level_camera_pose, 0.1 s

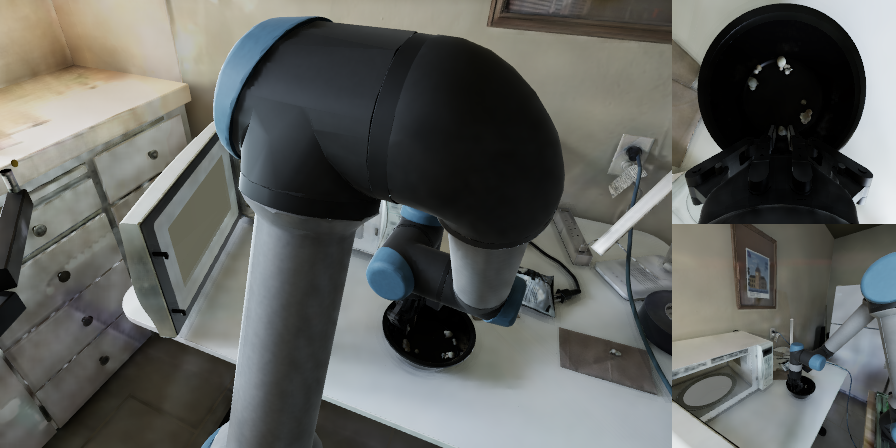R 150 702 591, 0 100 0, -65 0 -76, 21. Camera 728, 0 60 80, 100 -1 0
R538676398500600500435500424021

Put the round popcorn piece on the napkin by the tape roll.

R538676398500600500435500424016
